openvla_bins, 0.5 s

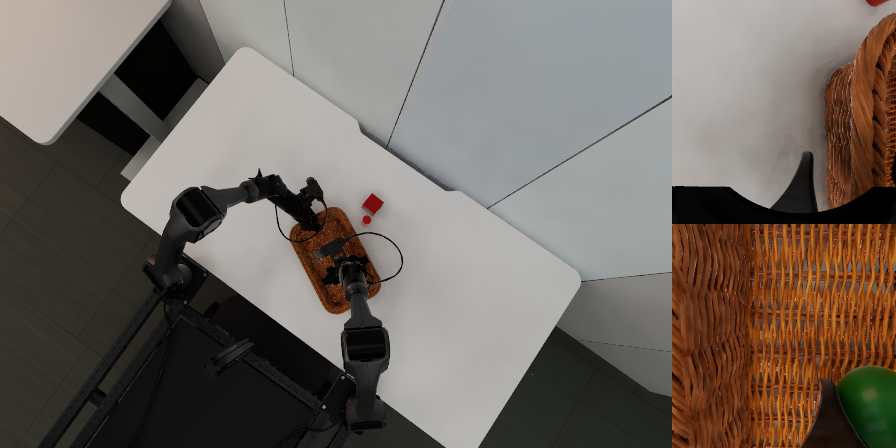R 19 132 1363, -8 1 100, 88 -46 8, 44. L -64 -8 1373, 51 41 76, 40 67 -63, 50. Camera 1403, 0 -15 -99

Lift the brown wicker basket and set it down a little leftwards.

128 130 128 127 128 128 165 128 128 128 128 128 128 0
